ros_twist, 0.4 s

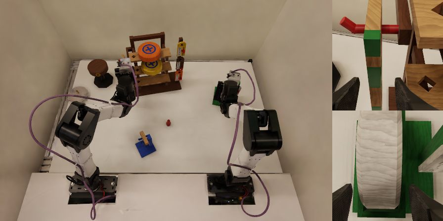R 452 -326 87, 84 -20 -50, -24 -97 0, 52. L 503 182 210, 98 20 0, 20 -98 1, 34. Camera -166 -8 964, 50 -1 -86, 0 -100 1

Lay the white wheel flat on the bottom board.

right_twist: {linear: {x: -0.002, y: -0.001, z: 0.000}, angular: {x: 0.00, y: 0.00, z: 0.00}}
right_gripper: {position: 0.048}
left_twist: {linear: {x: 0.001, y: -0.001, z: 0.003}, angular: {x: 0.00, y: -0.01, z: 0.00}}
left_gripper: {position: 0.034}
